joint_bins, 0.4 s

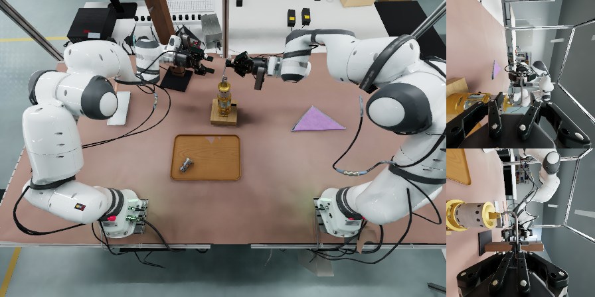R joints 24 29 5 -104 116 120 131, 602 -3 311, 18 98 -2, 1 2 100, 5. L joints -20 45 5 -83 -92 88 37, 601 73 299, -30 -95 0, 0 0 100, 68. Camera -53 17 935, 35 1 -94, -1 -100 -1

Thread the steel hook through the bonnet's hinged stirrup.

128 130 127 131 127 128 130 0 128 128 128 128 128 128 128 197
